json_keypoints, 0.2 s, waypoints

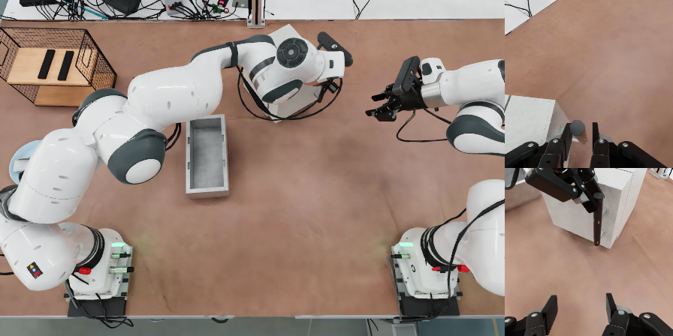R 428 -356 206, 28 54 -79, 89 -45 0, 58. L 519 -218 211, 37 -45 -81, -78 -63 0, 26. Camera -90 27 1044, 34 0 -94, 0 -100 0
{"right": {"points": [394.4, -421.2, 301.3, 393.1, -338.2, 206.3, 462.6, -373.6, 206.4]}, "left": {"points": [474.8, -163.6, 308.3, 501.2, -232.5, 210.9, 537.0, -203.3, 211.0]}}

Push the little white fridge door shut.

{"right": {"points": [394.4, -421.2, 301.4, 392.8, -338.1, 206.5, 462.7, -373.7, 206.5]}, "left": {"points": [462.9, -143.7, 342.4, 489.3, -212.9, 245.2, 525.6, -183.5, 245.3]}}
